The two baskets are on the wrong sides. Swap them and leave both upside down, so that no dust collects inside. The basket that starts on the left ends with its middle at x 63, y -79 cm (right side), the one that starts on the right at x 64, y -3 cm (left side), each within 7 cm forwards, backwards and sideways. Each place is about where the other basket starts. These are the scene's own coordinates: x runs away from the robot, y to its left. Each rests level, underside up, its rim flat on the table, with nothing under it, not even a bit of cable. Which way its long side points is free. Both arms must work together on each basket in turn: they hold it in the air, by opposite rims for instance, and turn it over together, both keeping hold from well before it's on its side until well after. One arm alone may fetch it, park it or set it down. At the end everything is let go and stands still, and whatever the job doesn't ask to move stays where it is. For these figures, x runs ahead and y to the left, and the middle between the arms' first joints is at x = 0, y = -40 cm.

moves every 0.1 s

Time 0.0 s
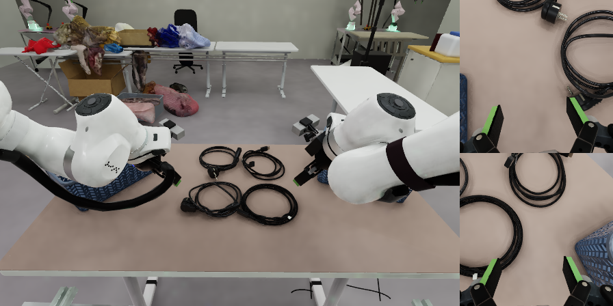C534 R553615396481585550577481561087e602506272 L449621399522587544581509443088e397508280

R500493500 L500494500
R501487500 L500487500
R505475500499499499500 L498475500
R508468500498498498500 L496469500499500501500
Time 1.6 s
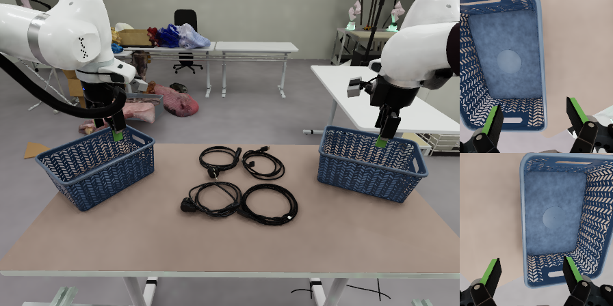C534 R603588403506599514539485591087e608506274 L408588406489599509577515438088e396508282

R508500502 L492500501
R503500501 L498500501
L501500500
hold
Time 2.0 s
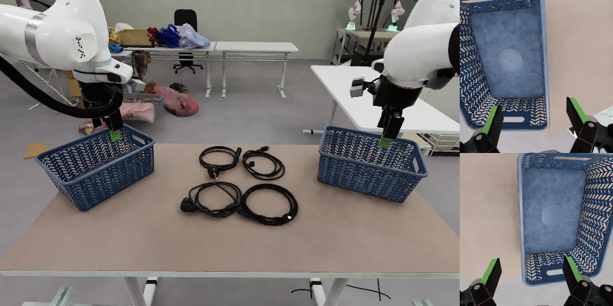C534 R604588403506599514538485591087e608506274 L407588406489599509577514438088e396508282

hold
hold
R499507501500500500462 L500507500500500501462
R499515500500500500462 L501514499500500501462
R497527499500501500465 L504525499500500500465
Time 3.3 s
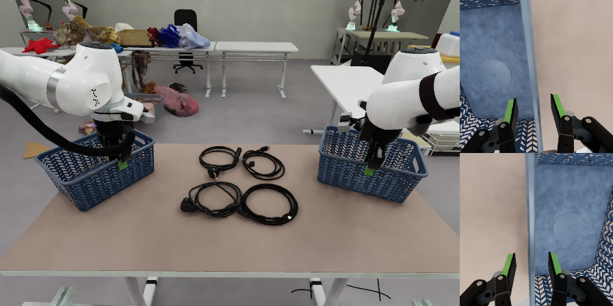C534 R603614402506599513539485591050e606507281 L410612405488599510577515438050e397508287

R501513501 L500512501
R500509501 L499509501
R500507500 L499506501
R500503500 L499503501
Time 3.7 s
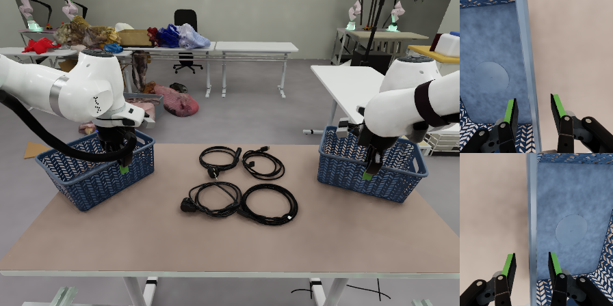C534 R603617402506599513539485591050e606507283 L410616405488599510577515438050e398508289

hold
hold
hold
R500499500500501500460 L500500501500500500460
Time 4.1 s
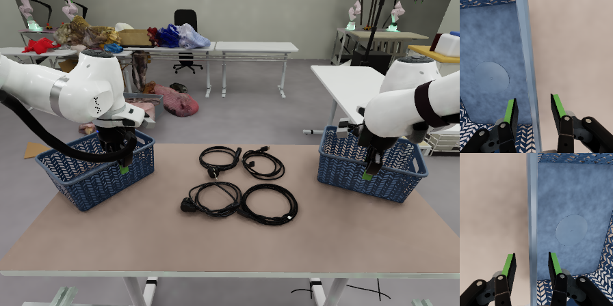C534 R603617402506599514540485591048e606507283 L410616405488599510577515438049e398508289

R500499500500501500460 L500500501500500500460
R500499500500500500460 L500500500500500500460
R500499500500500500462 L500500500500500500461
R500499500500500500472 L500500500500500500471
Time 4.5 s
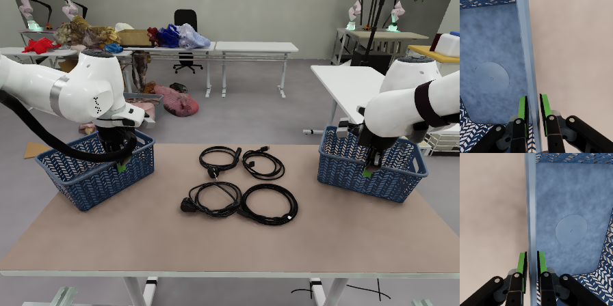C534 R603617402506599514540485590013e606507283 L410616405488599510577515438017e398508289

R500499500500500500482 L500500500500500500479
R500494500500500500491 L500494500500500500488
R500488500500500500491 L500489500500500500491
R500476499500499500491 L500478500499500500491
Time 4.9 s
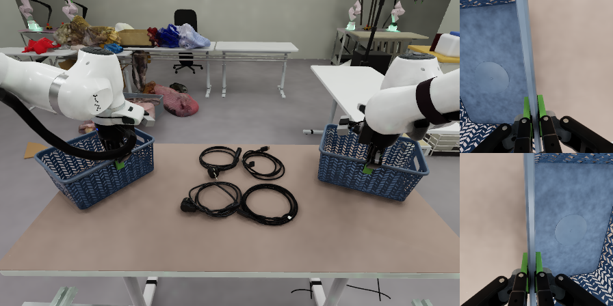C534 R603614403506599514540485590009e606507281 L410613405488599510577515438009e397508288

R500469497 L500472499499500500491
R501471480500496500491 L503472492500508500491
R502478465500493500491 L505475484500516500491
R503489450501491500491 L505486478500521499491
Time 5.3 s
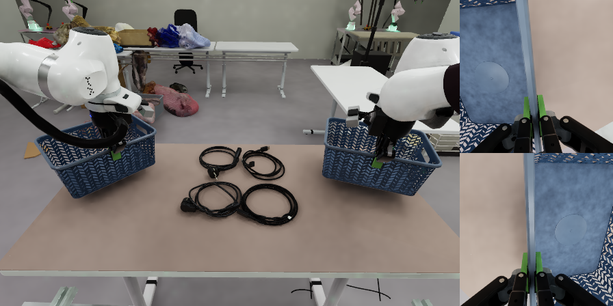C534 R603604393505599514533485593009e609507268 L411603402489599511566516427009e395508281

R504494448501491500491 L503493478499523499491
R505499447500490500491 L502500480500524499491
R505498448500490499491 L503500482501524499491
R505498448501490500491 L501498484501524499491
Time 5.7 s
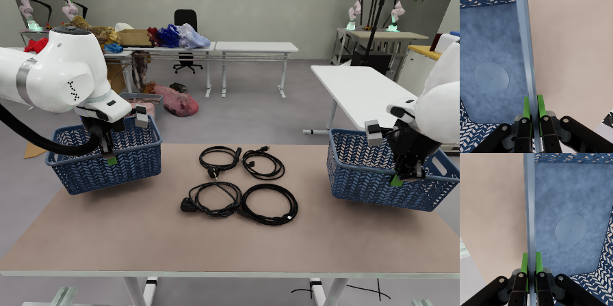C534 R605603372503599514519485597009e615513245 L412602394494599514536515408009e391509271

R505499448501490500491 L499499485500524499491
R506502450501490500491 L500502489500523499491
R506503452500490500491 L500504491500522499491
R504512463500492500491 L500514494500516499491
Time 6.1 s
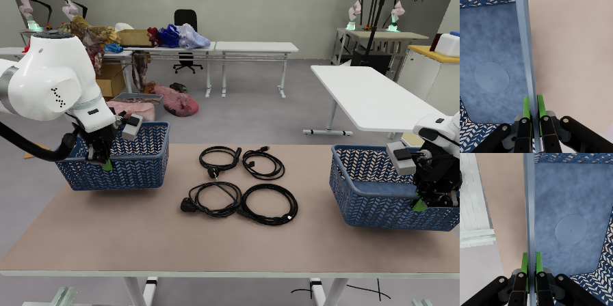C534 R606605351501599515505485599009e620526223 L411604390499599515505515401009e386510266

R503520473501495500491 L500522496500510499491
R502526490 L501526499501505499491
R501525498 L501522501
R501517503 L500515502
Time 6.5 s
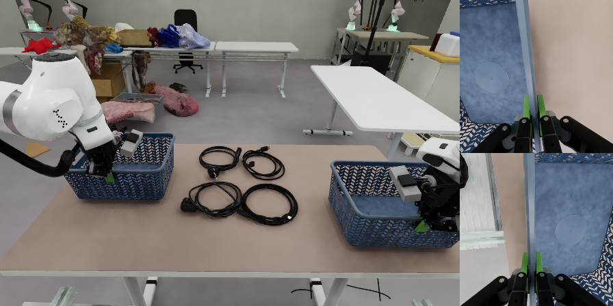C534 R607615346500599515502485599009e620532217 L411614389500599515499515401009e386510268

R501513502 L501510501
R501505502 L501504501
L500501501
hold
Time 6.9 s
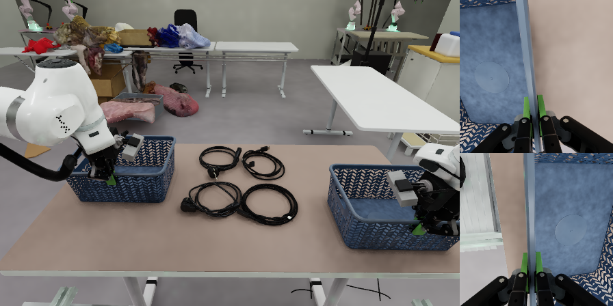C534 R607617347500599516502484599009e620531218 L411616389501599515498515401009e386510269

hold
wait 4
R501499500500500500525 L500499500500500500525
R501499500500500500525 L500499500500500500525
R500493499499500500524 L500494499500500500524
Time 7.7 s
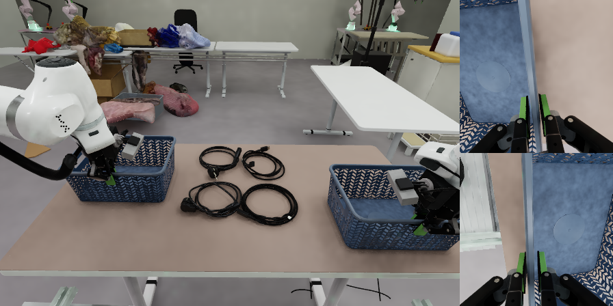C534 R607616347500599516502484599023e620531218 L411615389501599516498516401023e386510269

R498489497499499500515 L500490497499500500516
R492479498499499500506 L498481496499500501507
R486474500 L496476497
R475470505498502502500 L490470499497499498500
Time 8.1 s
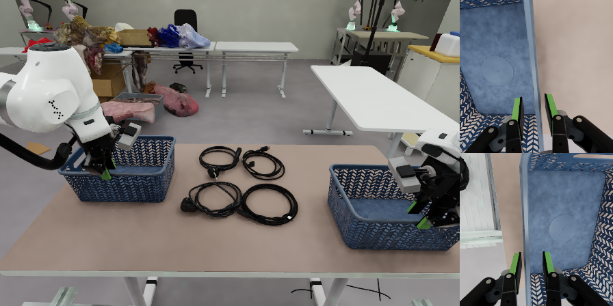C534 R603607348500599516502484599034e621530219 L410607389500599515499515401034e385510266

R467470510496504503500 L485468501495497496500
R456473516491508507500 L482471504490493491500
R451475519487512511500 L484478504487490488500
R448478522486514513500 L484485507485489485500
